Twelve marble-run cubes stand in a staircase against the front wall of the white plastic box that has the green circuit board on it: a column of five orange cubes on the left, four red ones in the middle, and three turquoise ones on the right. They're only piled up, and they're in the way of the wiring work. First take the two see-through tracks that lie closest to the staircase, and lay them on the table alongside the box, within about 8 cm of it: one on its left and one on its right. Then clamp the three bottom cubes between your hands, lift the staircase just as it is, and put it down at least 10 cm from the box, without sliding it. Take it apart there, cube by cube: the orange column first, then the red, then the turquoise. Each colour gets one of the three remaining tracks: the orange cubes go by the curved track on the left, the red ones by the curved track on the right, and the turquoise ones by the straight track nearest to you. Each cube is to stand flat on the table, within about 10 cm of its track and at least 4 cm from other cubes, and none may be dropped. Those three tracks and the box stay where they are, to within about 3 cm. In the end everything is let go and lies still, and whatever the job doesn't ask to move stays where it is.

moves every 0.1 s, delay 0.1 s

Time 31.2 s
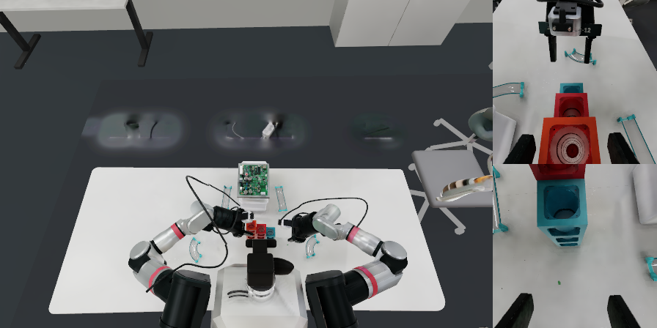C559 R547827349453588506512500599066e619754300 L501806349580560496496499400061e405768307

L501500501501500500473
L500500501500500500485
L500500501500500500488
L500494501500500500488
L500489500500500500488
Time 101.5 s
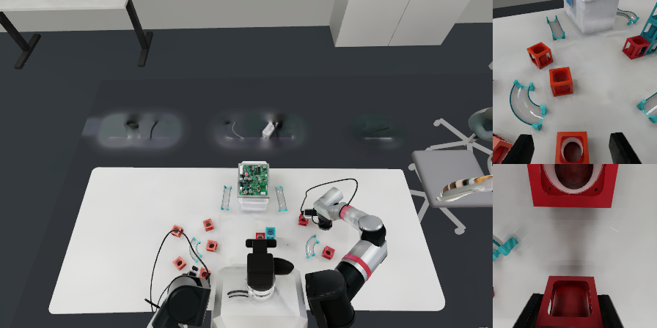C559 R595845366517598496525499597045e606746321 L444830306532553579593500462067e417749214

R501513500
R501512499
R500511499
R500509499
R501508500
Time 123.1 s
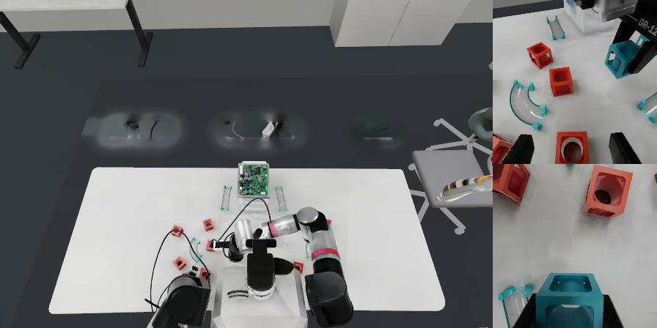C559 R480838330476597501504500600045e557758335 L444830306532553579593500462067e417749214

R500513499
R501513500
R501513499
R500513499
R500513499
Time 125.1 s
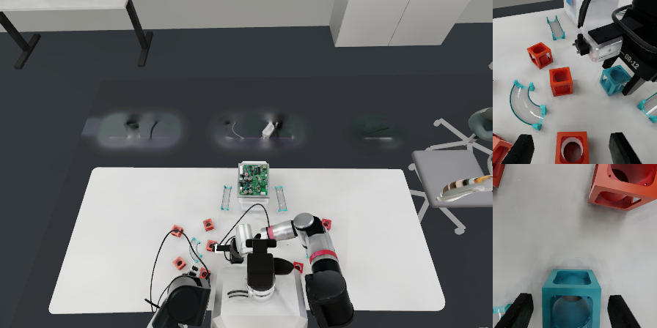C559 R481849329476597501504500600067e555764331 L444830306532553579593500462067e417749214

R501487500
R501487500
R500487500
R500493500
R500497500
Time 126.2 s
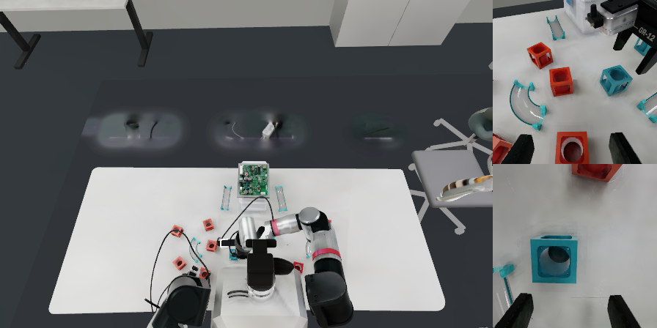C559 R494841336490599501503499600067e560757335 L444830306532553579593500462067e417749214

R582466538499501477500e527462510
R554473522498501485500e518474505
R520488508499501495500e507489502
R504498501
hold
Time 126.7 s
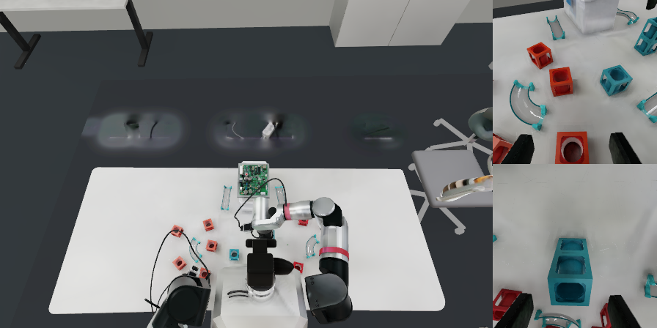C559 R522830349517598500504499600067e569744339 L444830306532553579593500462067e417749214

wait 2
R502505500
R503509500
R504512500
R503512500e494494502
R504512500e494492502
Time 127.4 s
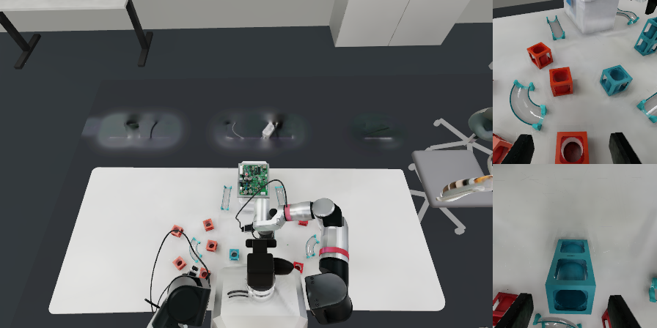C559 R523834349517599499504500600067e569745338 L444830306532553579593500462067e417749214

R505510502
R504511500
R503511500
R502510500500501500491
R502509500500501500491
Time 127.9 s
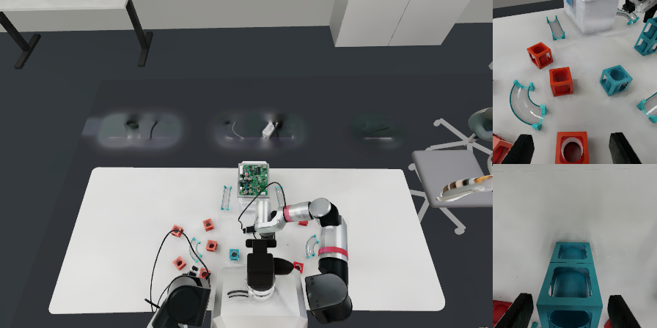C559 R525839349517599500505500600065e568745339 L444830306532553579593500462067e417749214

R501505500500500500469
R500502500500500500473
R500500500500500500486
R500500500500500500488
R500495500500500500488
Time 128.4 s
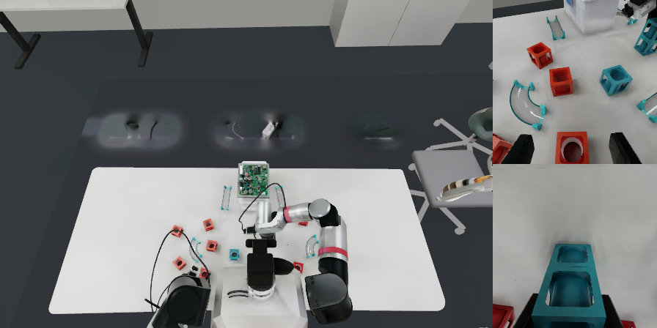C559 R525841349517599499505500600045e568745339 L444830306532553579593500462067e417749214

R500489500500500500488
R499486501
R499486501
R500486500
R500486500
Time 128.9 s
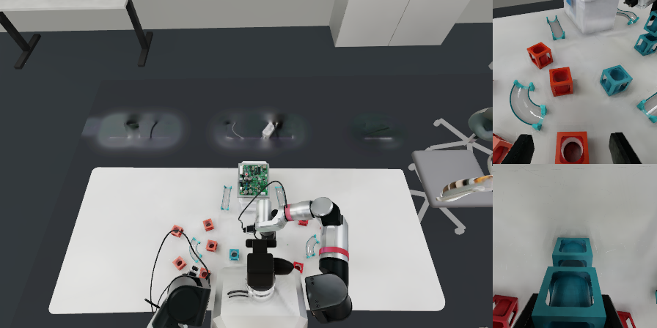C559 R525835349517599499505500600045e569743339 L444830306532553579593500462067e417749214

R500492501e498490502
R499497501e497493501
hold
hold
hold
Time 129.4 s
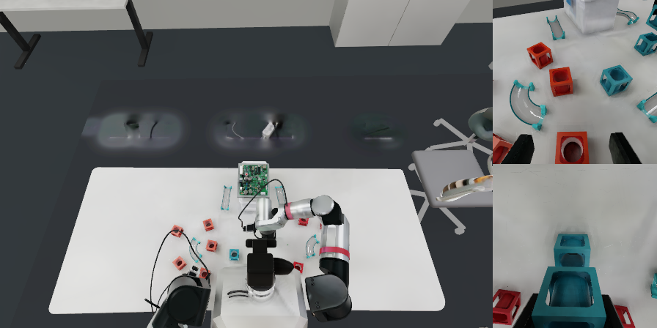C559 R525833349517599499505500600045e568741339 L444830306532553579593500462067e417749214

R489506491500499499490e489508500
R463519469e467525497
R443526450e452538492
R451520454e460532490
R477508479e482514494
R495501497
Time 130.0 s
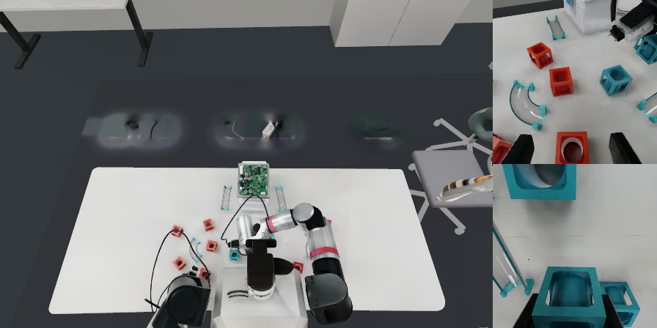C559 R507841333518598499504500600045e554751337 L444830306532553579593500462067e417749214

hold
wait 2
R500505500
R500511500
R501514499
R501513499e494500499
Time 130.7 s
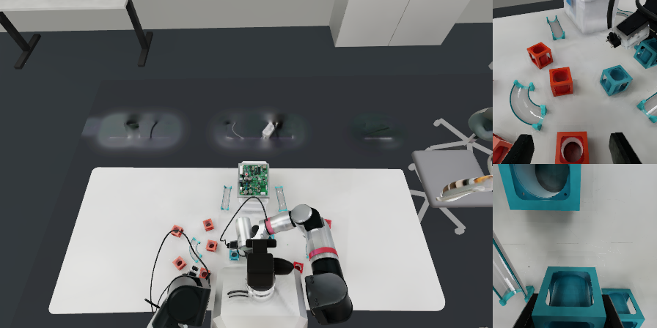C559 R506844333518598500505499600045e552753336 L444830306532553579593500462067e417749214

R500513499e494499499
R500512500
R500512499
R500511499
R501509500
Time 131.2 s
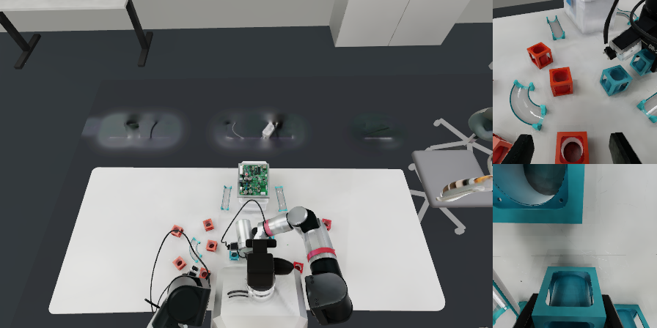C559 R506850333518598500505500600045e550755335 L444830306532553579593500462067e417749214

R501508500
R500505499500499500523
R500502499500499501523
R500501499500500501516
hold
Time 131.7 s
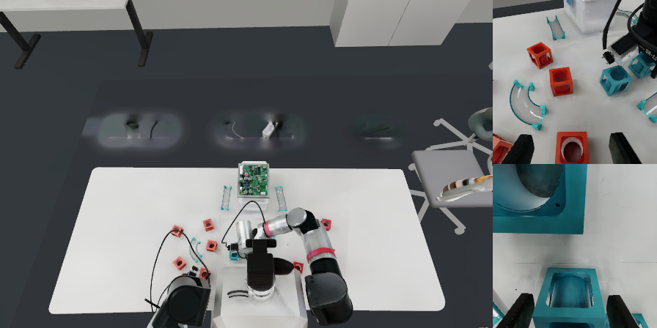C559 R506852333517598500504499600065e550756335 L444830306532553579593500462067e417749214

R500495499
R500491499
R499488500
R499487500
R499487500
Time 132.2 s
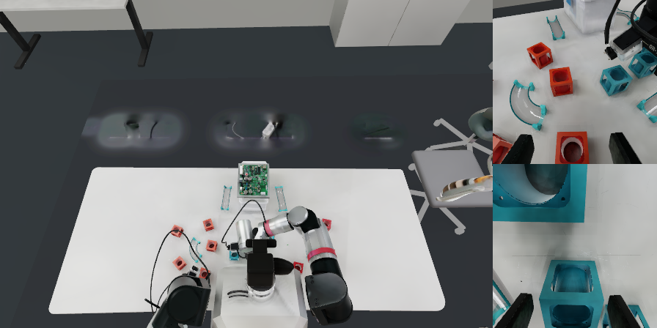C559 R506849333517598500504499600066e550754335 L444830306532553579593500462067e417749214

R500488500
R500488500
R499487500
R499492500
R500497500
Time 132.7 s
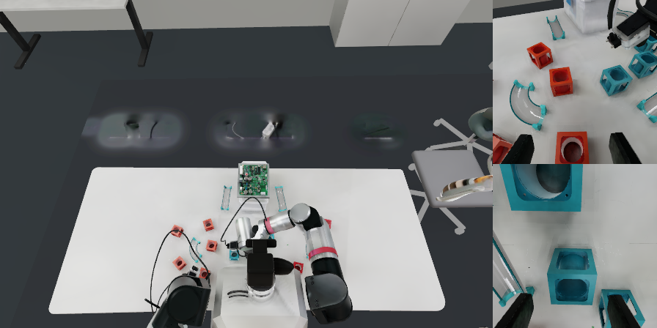C559 R506843333517599500504499600066e552751337 L444830306532553579593500462067e417749214

hold
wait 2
R508499510e509501501
R528498534e531503502
R548498551e547504500
R546499542e541503498
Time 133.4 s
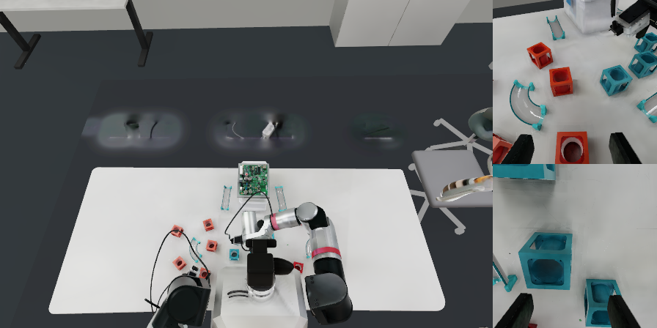C559 R513842342517599500503500600066e558751337 L444830306532553579593500462067e417749214

R522500518e518502498
R504501503
hold
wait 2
R501505500
R502510500
